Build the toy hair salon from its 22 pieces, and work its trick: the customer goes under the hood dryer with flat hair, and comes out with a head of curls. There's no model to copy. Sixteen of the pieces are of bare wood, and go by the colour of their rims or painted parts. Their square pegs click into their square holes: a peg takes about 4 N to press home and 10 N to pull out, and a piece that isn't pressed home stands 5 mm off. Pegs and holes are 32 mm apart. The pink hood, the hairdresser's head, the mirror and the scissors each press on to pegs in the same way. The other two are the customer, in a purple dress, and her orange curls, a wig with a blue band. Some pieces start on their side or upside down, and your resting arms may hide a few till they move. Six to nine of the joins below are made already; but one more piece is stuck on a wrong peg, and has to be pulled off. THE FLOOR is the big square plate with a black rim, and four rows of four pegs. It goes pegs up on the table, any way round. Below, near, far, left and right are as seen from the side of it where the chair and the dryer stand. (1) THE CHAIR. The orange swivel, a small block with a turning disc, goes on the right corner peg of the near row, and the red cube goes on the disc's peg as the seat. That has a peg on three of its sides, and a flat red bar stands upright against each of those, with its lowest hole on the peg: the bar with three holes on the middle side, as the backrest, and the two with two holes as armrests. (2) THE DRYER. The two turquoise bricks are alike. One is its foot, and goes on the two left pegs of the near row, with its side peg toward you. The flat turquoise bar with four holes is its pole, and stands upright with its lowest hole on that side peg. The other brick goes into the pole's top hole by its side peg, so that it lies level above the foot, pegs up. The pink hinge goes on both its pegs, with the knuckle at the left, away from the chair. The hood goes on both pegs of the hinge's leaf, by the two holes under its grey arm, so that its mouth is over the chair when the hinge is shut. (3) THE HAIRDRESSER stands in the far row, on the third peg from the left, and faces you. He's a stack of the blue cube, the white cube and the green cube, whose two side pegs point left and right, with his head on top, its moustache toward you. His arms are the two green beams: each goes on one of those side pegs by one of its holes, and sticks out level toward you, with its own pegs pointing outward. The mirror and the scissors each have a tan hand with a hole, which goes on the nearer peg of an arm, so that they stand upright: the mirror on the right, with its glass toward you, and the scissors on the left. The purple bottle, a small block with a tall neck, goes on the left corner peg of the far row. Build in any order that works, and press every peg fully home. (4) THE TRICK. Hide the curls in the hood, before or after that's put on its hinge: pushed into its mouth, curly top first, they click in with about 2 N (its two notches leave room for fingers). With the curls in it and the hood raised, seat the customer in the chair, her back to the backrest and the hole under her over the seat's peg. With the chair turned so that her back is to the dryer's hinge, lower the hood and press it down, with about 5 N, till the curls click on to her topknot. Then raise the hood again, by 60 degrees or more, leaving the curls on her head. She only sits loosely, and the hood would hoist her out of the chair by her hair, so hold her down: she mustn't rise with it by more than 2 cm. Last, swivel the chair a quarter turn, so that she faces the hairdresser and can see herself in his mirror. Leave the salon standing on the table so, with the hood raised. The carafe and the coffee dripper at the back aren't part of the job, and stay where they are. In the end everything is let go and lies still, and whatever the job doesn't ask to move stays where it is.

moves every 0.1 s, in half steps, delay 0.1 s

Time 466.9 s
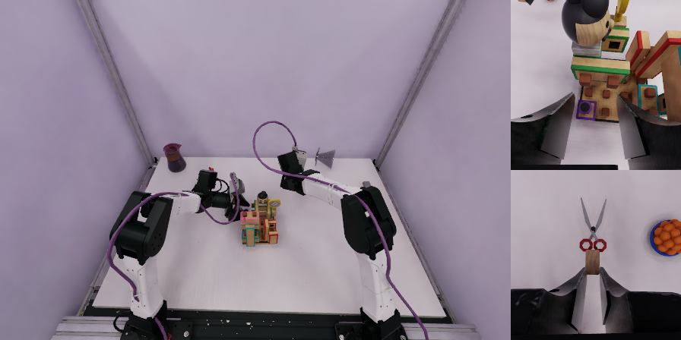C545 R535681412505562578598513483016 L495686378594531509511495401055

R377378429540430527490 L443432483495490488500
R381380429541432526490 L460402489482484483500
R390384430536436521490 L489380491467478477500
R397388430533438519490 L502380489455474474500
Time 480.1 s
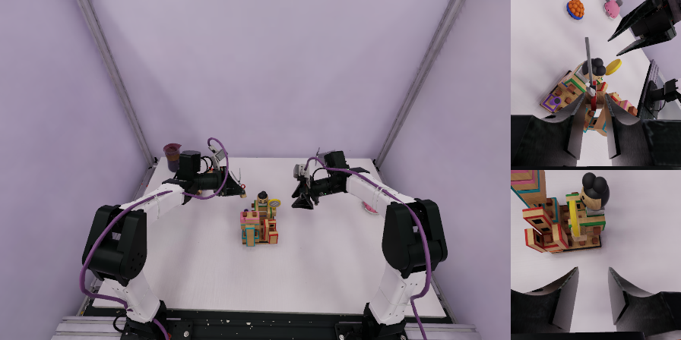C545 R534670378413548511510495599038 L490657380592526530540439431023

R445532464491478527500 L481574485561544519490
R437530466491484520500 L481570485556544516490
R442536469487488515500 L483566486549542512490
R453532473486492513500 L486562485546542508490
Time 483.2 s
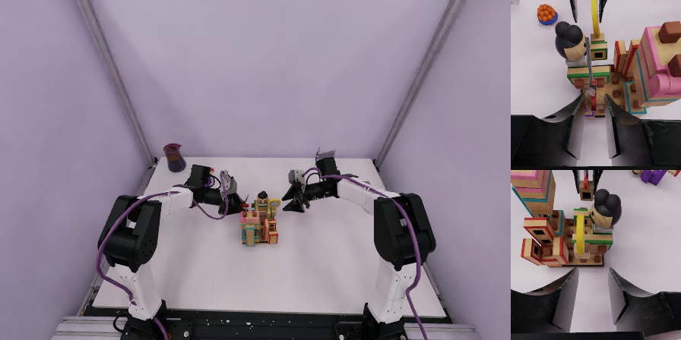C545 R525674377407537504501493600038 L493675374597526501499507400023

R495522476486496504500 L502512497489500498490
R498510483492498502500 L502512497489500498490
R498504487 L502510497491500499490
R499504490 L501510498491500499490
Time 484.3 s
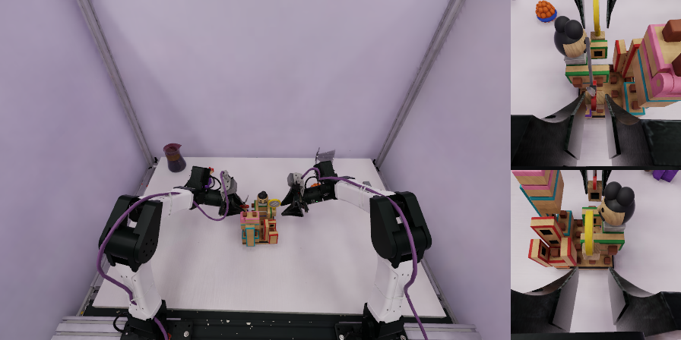C545 R524676374407536499499499600038 L493677374597525501501502400024

R482512499500502500500 L516502500
R483510502 L515498502
R488508505 L511504502
R490510506 L505508499
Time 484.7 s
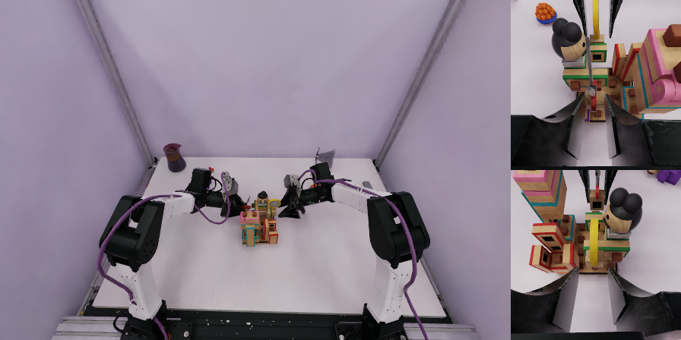C545 R521677373406535498498500600038 L495676373597522502502502400024

R488512505 L504510500
R488512505499504497500 L503510499
R490514506 L503510499
R492514507 L500510500
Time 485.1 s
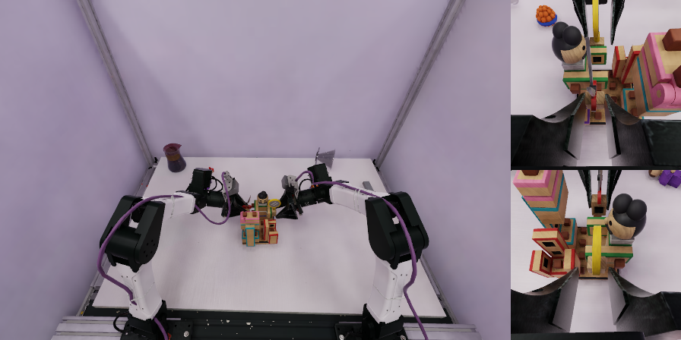C545 R519678372406534497497500600038 L495676373598522502502502400024

R498514508502504497500 L500512500
R499512509502504497500 L500512500
R502512508502504497500 L500512500
R502512508502506497500 L500512500
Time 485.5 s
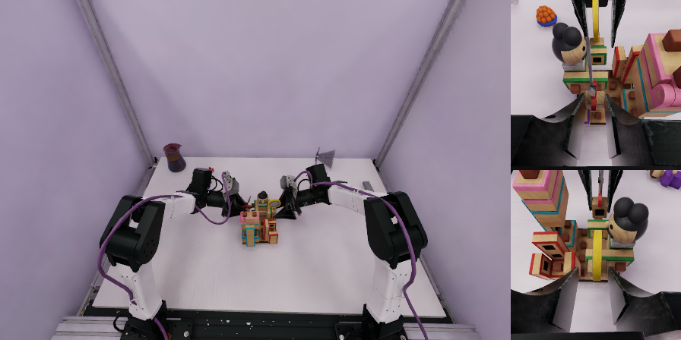C545 R518678372406534497497501600038 L495676373598522502502502400024

R502512508502506497500 L500512500
R502510508502506497500 L500512500
R502508508503504495500 L500510500
R504508509503504495500 L499508502
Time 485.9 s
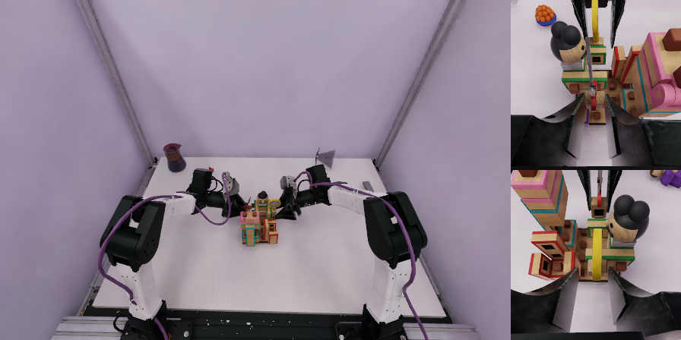C545 R518678372406533497497501600038 L495677373598522502502501400024

R504508509503504495500 L499504502
R504508509503504495500
R504508509503504495500
R502508508503504495500
R502508508503504495500
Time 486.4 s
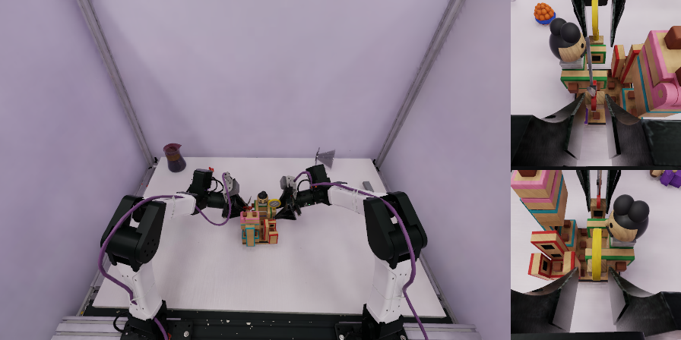C545 R518679372406534497498501600038 L495677373598522502502501400024

R501506505
R501504505
R501504505
R501502505
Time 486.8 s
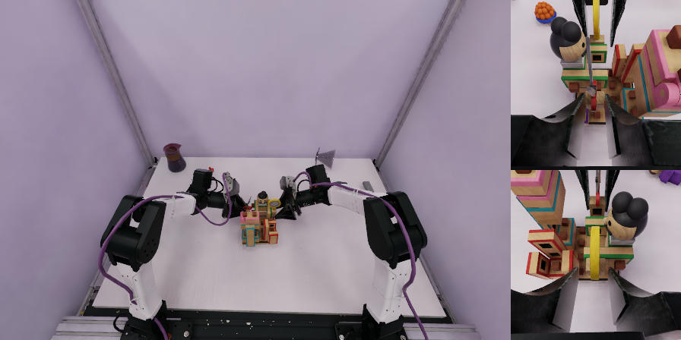C545 R518679372406535498498501600038 L495677373597522503503501400024

R500502504
R500502504
R501502505
R501502505
R501502505
R500502504
R501502505
R501502503
R498502503 L501500498
R497502505500500500500 L504502498502502501490
R497502505500500500462 L504502498
R497502505500500500462 L505502499
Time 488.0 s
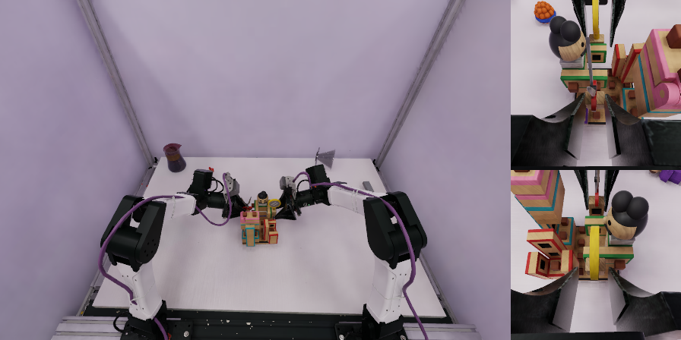C545 R518680372406535498498501600032 L496678373597523502502500400024

R497498505500500500476
R497498505500500500478
R498498503500500500478
R498498503500500500478
R498504503
R501508503498502496490
R501508503
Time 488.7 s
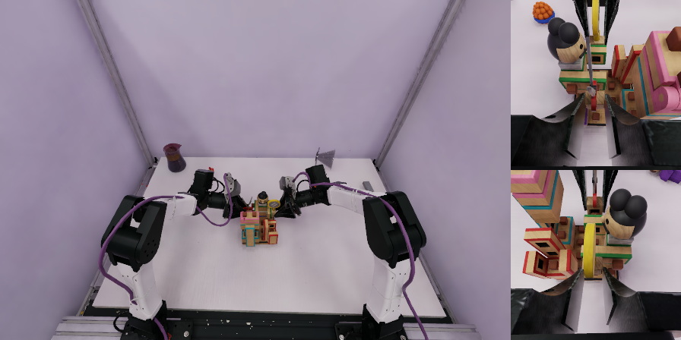C545 R518680373407535498498501600023 L496678373597523502502501400024

R501508503
R501508503
R501508503
R501508503
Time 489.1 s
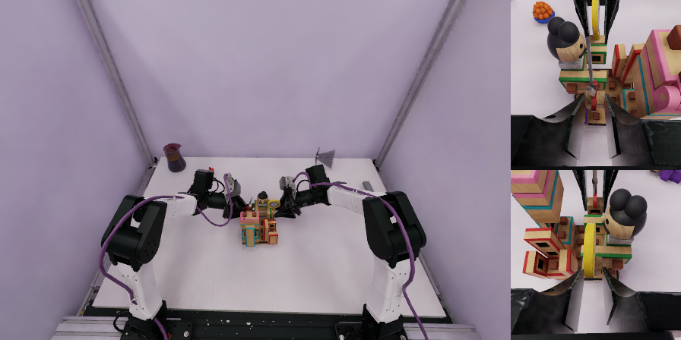C545 R518680373407535498498501600023 L496678373597523502502501400024

R501508503
R501508503
R501508503
R499508502 L501498503499502497490
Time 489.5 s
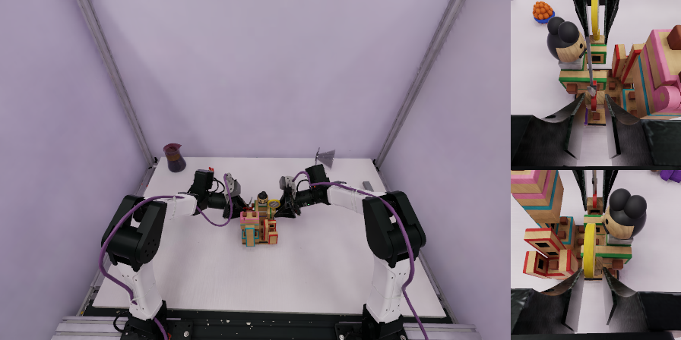C545 R518680373407536498498501600023 L496678373597523502502501400024

R501508503 L502498504501506494490
R501508503 L503498502501506494490
R499508502 L506492501504506493490
R501508503 L512480500507506492490
R501508503 L512480500507506492490
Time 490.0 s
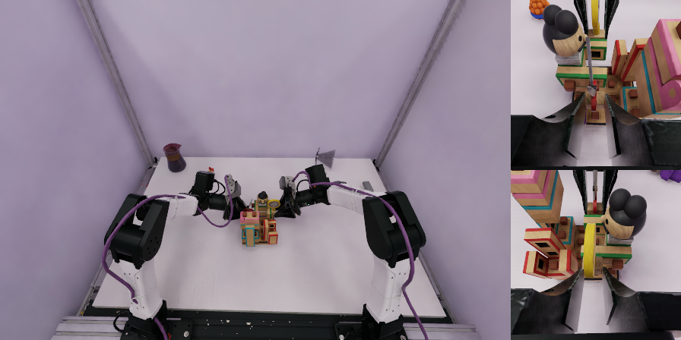C545 R518680373407536498498501600023 L496680373597523501502500400024

R501508503 L510482499504506493490
R500508500 L510484499501506494490
R500508500 L512484495501506494490
R502508501 L515484495501506494490
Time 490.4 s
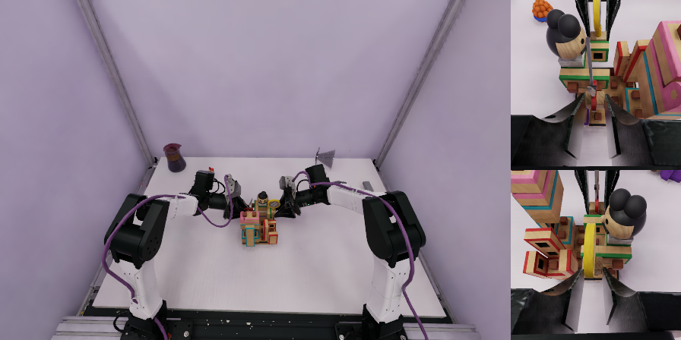C545 R518680373407536498498501600023 L496680373597523502501502400024

R501508503 L516480496501506494490
R501508503 L516480496501506494490
R501508503 L516480496502506492490
R499508502 L516480496502506492490
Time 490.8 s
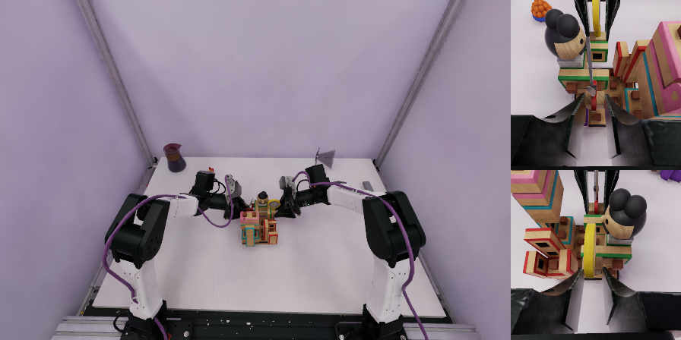C545 R518680373407536498499502600023 L497680373597523502501501400024

R499508502 L516480496504506493490
R499508502 L516480496504506493490
R501508503 L516480496504506493490
R499508502 L516480496504506493490
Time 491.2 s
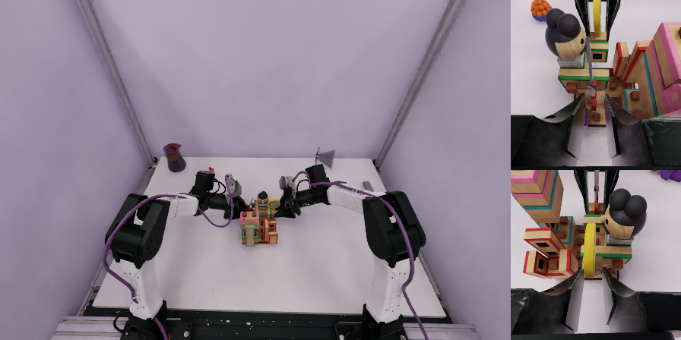C545 R518680373407536498499502600023 L497680373597523502502500400024

R499508502 L516480496506508494490
R501508503 L516480496506508494490
R501508503 L508484498505504496490
R499508502 L504486498501504498490
R499508502 L497488498500502500490
R501508503 L492490498499500502490
R501508503 L491490499
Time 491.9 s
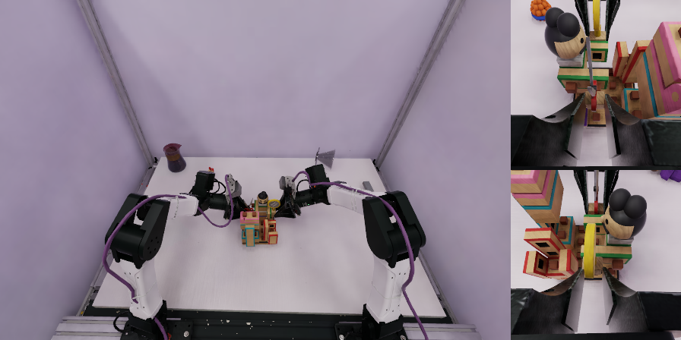C545 R518680373407536498499502600023 L497680373597523501502500400024

R499508502 L496484500
R499508502 L499478497
R501508503 L501478498
R501508503 L501476498500502500490
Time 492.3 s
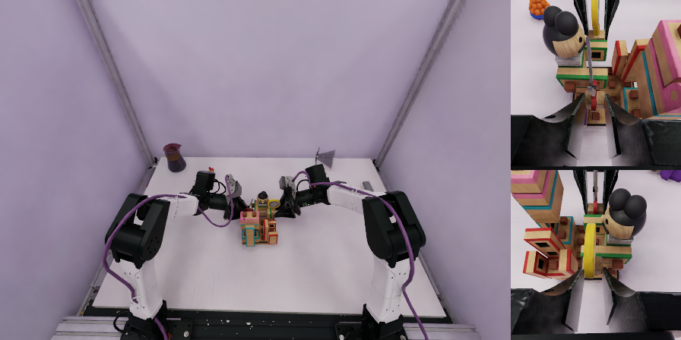C545 R518680373407536498499502600023 L497681373597524501501499400024

R501508503 L501476498
R499508502 L501478498
R499508502 L502478501
R499508502 L502478501
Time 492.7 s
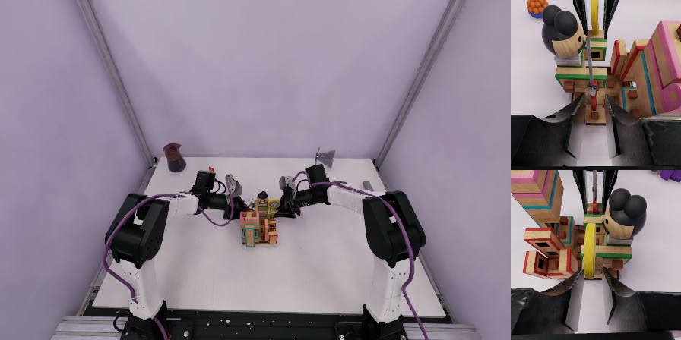C545 R518680373407536498499502600023 L496681373597524500501498400024

R500508500 L502476501
R499508502 L502478501
R501508503 L502478501
R501508503 L502478501
R500508500 L502476501
R499508502 L502476501
R499508502 L501478503
R499508502 L501478503
R500508500 L501478503
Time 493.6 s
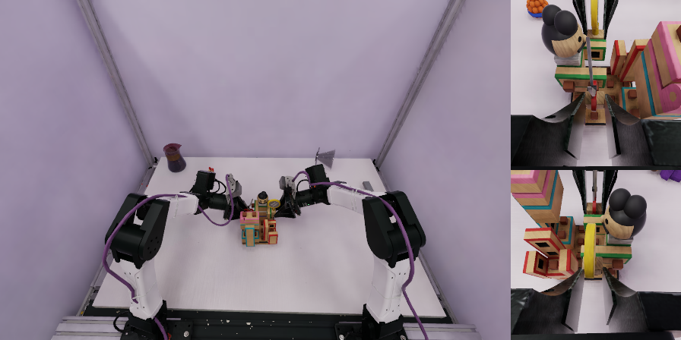C545 R518680373407536498499502600023 L496680372597524500501498400024

R502508501 L501478503505500499490
R499508502 L501478503
R499508502 L501478503505500499490
R500508500 L501478503505500499490
R499508502 L501478503505500499490
R499508502 L501478503505500499490
R500508500 L501480503505500499490
R500508500 L501484503
R500508500 L499492502
R501508503
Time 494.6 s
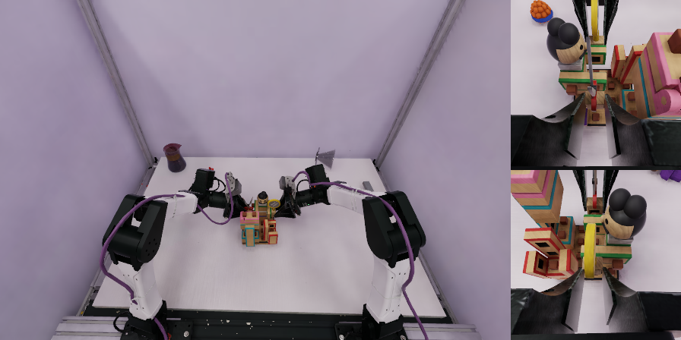C545 R518680373407536498499502600023 L497678373597524501501500400024

R499508502
R499508502
R499508502 L502500501
R500508500 L501500503
R500508500 L502500504
R500508500
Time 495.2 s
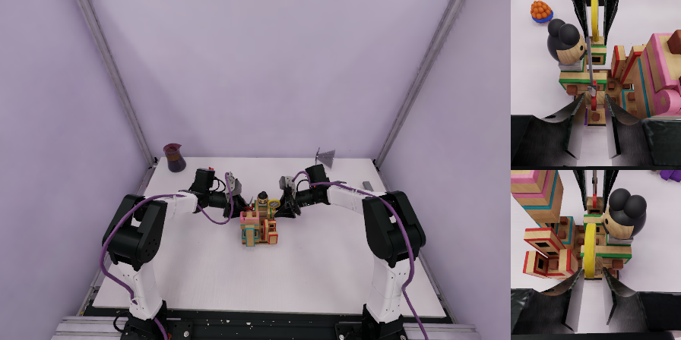C545 R518680373407536498499502600023 L497678373597524501501500400024

R499508502 L504504500
R499508502 L504504500
R499508502 L504504500
R500508500 L506504501498502499490
R500508500 L508504502
R500508500 L509506501
R500508500 L511506502
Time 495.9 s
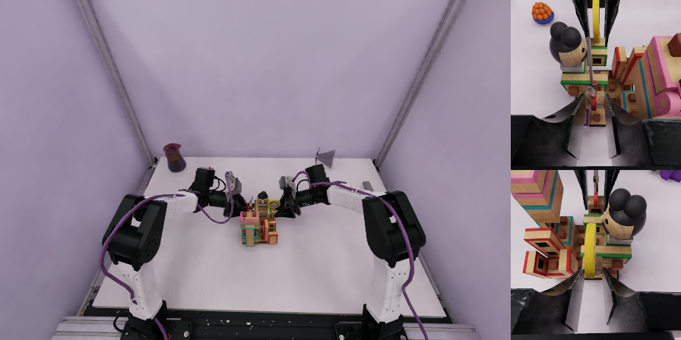C545 R518680373407536498499502600023 L497677373597524501501500400024

R500508500 L513506501500504500490
R500508500 L513506501
R500508500 L512506500
R500508500 L512506500
